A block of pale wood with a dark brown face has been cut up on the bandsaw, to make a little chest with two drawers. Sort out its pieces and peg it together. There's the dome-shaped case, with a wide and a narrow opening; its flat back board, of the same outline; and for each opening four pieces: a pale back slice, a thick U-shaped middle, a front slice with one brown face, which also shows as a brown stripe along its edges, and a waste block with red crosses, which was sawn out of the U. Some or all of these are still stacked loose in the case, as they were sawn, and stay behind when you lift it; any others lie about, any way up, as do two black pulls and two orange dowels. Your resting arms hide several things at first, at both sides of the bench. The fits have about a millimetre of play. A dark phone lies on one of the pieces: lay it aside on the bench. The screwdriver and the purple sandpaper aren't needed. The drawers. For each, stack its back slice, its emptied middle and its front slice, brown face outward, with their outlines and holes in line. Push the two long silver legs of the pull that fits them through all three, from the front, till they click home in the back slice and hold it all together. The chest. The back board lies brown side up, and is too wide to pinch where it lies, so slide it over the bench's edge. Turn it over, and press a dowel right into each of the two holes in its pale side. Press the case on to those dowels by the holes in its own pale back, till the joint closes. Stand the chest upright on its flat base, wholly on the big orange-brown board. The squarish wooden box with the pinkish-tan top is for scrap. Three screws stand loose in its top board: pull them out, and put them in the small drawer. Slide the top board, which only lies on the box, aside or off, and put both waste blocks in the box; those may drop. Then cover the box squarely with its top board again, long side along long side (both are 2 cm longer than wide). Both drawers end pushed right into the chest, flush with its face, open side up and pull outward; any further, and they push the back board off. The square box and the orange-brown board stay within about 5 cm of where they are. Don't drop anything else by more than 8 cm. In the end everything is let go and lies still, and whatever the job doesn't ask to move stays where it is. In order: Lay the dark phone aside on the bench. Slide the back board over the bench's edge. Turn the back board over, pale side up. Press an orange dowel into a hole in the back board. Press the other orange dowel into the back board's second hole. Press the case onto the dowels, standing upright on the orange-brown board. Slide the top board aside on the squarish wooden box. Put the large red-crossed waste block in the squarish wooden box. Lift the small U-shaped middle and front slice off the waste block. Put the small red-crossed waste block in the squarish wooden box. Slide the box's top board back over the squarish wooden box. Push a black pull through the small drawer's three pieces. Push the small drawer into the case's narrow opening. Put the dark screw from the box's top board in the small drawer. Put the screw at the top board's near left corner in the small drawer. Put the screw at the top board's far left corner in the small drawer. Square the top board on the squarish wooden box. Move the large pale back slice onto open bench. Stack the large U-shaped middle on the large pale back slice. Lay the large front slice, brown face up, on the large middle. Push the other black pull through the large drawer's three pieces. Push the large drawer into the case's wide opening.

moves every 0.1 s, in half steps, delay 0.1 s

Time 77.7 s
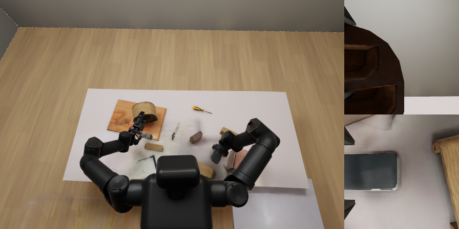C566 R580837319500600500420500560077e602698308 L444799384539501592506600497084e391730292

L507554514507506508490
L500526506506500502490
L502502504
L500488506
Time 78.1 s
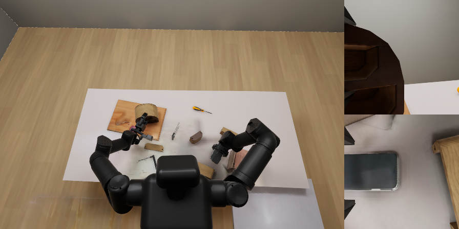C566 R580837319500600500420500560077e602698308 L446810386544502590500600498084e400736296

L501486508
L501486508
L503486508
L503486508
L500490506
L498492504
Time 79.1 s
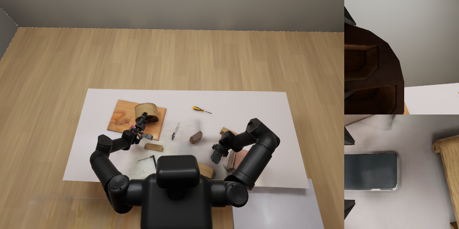C566 R580837319500600500420500560077e602698308 L446808387543500590501600500084e400736297

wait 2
L502504502500502502490
L502512502500504502490
L500518502502504502490
L498520498502504504490
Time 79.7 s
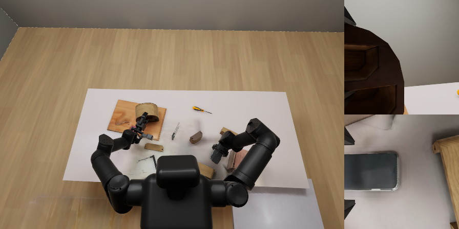C566 R580837319500600500420500560077e602698308 L447809387545500590500600500084e401736297

L500516496
L498514496
L498514498
L498516496
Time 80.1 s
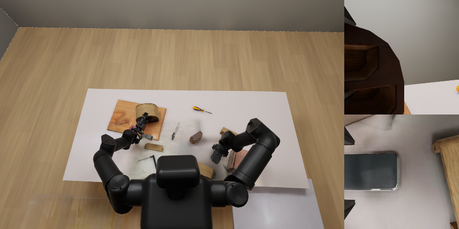C566 R580837319500600500420500560077e602698308 L447811388546499589499600501084e404739298

L498514498
L496512498
L498512498
L498510498
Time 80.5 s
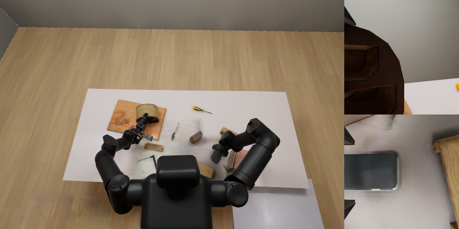C566 R580837319500600500420500560077e602698308 L447813387547499589499600502084e406740297

L496510496
L496510496
L496510496
L496510496
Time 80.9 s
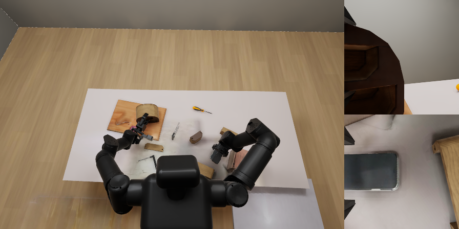C566 R580837319500600500420500560077e602698308 L447813388546498589499600502084e407741298

L496510496
L496510494
L498508494
L498508494
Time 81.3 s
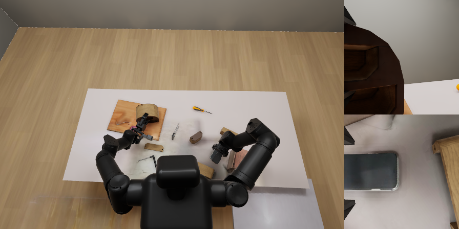C566 R580837319500600500420500560077e602698308 L447813388546498589499600502084e407741298

L498510494
L498510494
L498508496
L498508496
L498510494
L498510494
L498508496
L498508496
L498510494
L498510494
L498508496
L498508496
L498510494
L498510494
L498508496
L498508496
L498510494496500500524
L498510494496500500524
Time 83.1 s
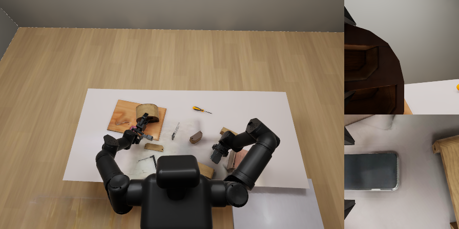C566 R580837319500600500420500560077e602698308 L447813388546498589499600502085e407741298

L496510494496500502519
L496510494496500502505
L498510494
L498510494
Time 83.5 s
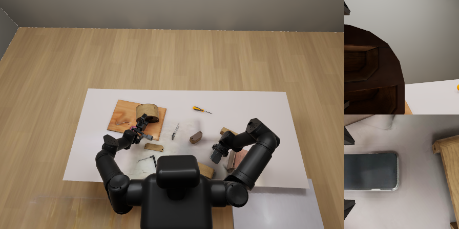C566 R580837319500600500420500560077e602698308 L447813388546498589499600502107e407741298

L498510494
L498510494
L497512492
L497512492
L498510494
L498510494
L498510494
L498510494
L498510494
L500508494
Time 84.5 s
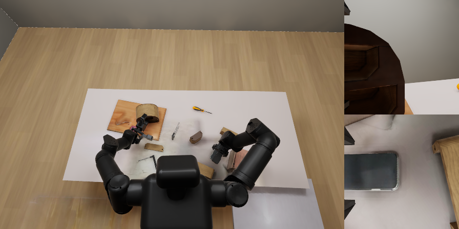C566 R580837319500600500420500560077e602698308 L447813388546499589499600501107e406740298

L500504496
hold
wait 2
R504474494500504500500 L489502479
R507448487500508500500 L479502459
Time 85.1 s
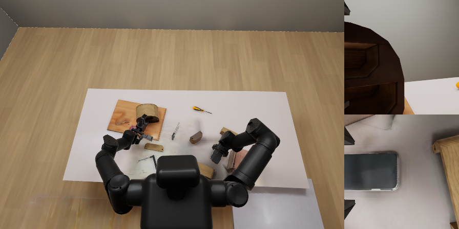C566 R580837319500600500420500560077e602698308 L447814387546500589499600501107e406741297

R513418481500512500500 L472502446
R515402479500512500500 L472502440
R515396479502514502500 L515502449484496493500
R515394481502514502500 L561502458467490488500
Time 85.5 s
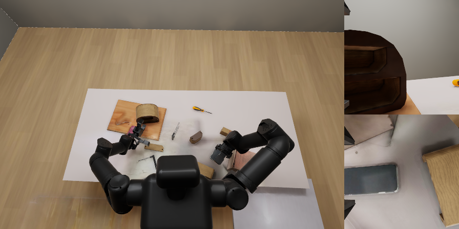C566 R583820314500600499425501566077e610684300 L441815377545502589499600498107e398737293

R522402466502516500500 L598490463459490483500
R527412456502520500500e532422412 L600486463457488483500
R539444431500524500500e527444418 L600484463457488481485
R547470421502524500500 L602486461457488481485
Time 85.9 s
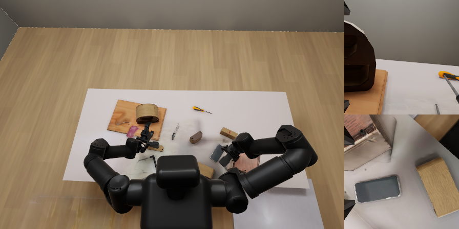C566 R588802305500600499434500575077e616668285 L458816368538527589510594467105e394733293

R549500417500522500500 L600486463457488483473
R547520423498520500500 L608486463455490481481e528498532
R532536446498514500500 L608484465457488481477e536502536
R518542467500508498500 L606482467459488483486
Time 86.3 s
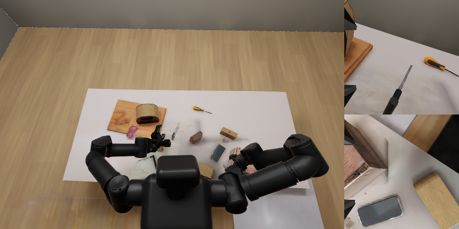C566 R597802290499600500446500584077e619664277 L477816359534552578525575439076e397732297

R507528485 L608484463457490483492
R500510494 L606488461455490483500
L604488461455488483500
L602490465457486483500
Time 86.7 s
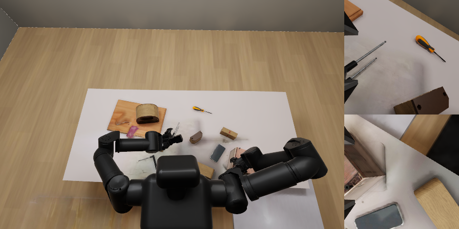C566 R599807287500600500448500585077e621669276 L498815349535573559538547420065e407735303

L600492465457486483500
L600492463455486483500
L596500470457488485500
L593508476461488487500
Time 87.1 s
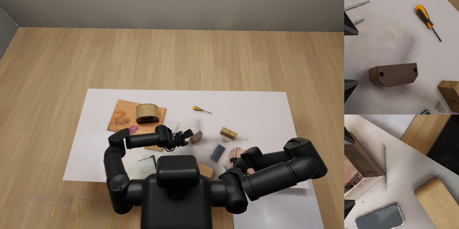C566 R599807287500600500448500585077e621669276 L518814341539585536550513414065e421740306

L562526494479492491500
L537540510494496496500e540504505
L511530507e522498507
L504508504
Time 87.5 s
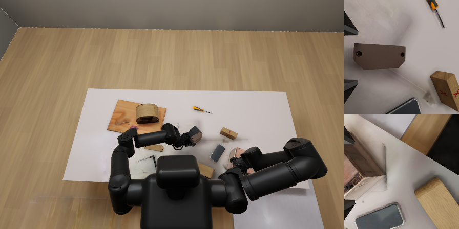C566 R599807288500600500448500585077e621669276 L529819339542587526554499416065e431742307

L502498506
L502498504
L502498504
L502498502
hold
L502498502
L502498502
L502498502
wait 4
R500520500
R500542498
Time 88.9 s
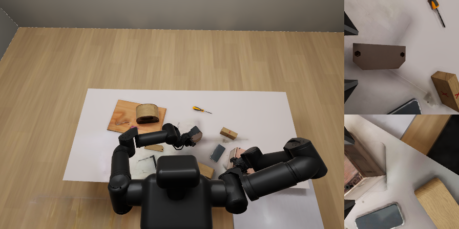C566 R599807288500600500448500585077e621669276 L530820340542587526554499416065e432742308

R500540494
R500526496
R510512503
R521504509
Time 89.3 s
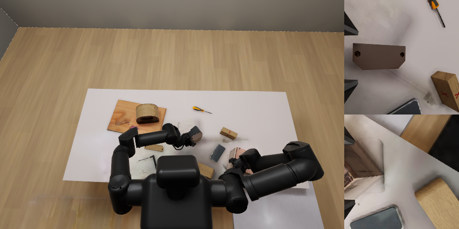C566 R599814288500600500448500585077e624677275 L530820340542587526554499416065e432742308

R529500514
R537498520
R541498519
R546500521
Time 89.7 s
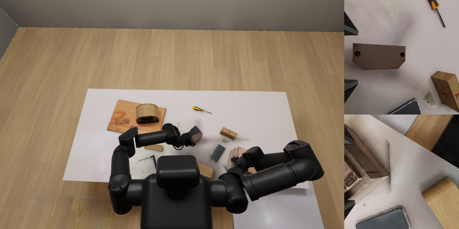C566 R604814290499600500448500585078e624676275 L530820340542587526554499416065e432742308

R544500521
R544498521
R542496521500502500500
R542498523
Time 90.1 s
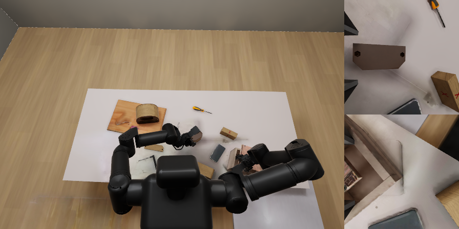C566 R612815294499600500448500585078e624676275 L530820340542587526554499416065e432742308

R542498523
R537498520
R523500511
R508500503
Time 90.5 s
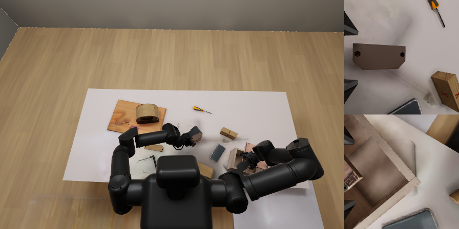C566 R618814298499600500448500586078e624676276 L530820340542587526554499416065e432742308

hold
hold
R492486495
R483470489
R479458487
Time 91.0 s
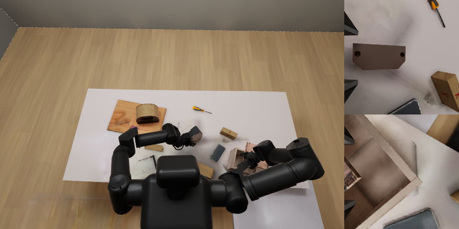C566 R619813298499600500449500586078e623674276 L530820340542587526554499416065e432742308

R479452487
R482472527500516498500
R484492567500532498500
R478500598502540502500
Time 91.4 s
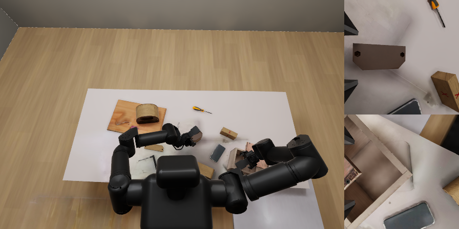C566 R615806300500600499456501590078e621669276 L530820340542587526554499416065e432742308

R479502606502544502500
R479504610502544500493
R477504608502544500493e513570507
R475504608502546502485e496558532
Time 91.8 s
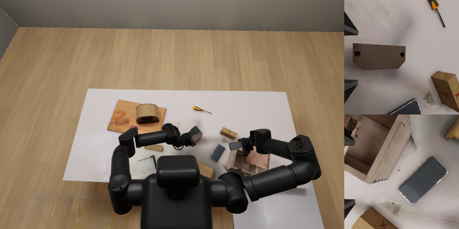C566 R611806321501600499488501599074e623678277 L530820340542587526554499416065e432742308

R475504606502546502489
R477510604500542500489
R477514602500544500494
R484540583500540500500
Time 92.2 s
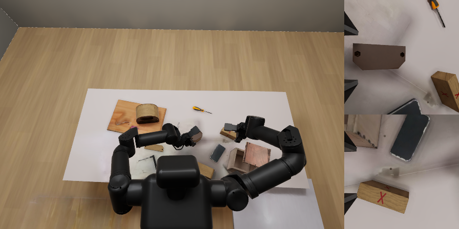C566 R607807342499600500523500597060e619687288 L530820340542587526554499416065e432742308

R484562567500536500500
R492564537498528498500
R494554524498518498500
R497530510498510500500
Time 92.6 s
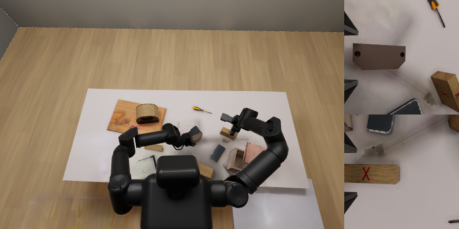C566 R605816354499600501544500590058e610695300 L530820340542587526554499416065e432742308

R496510502
hold
hold
R496516500
R496532500
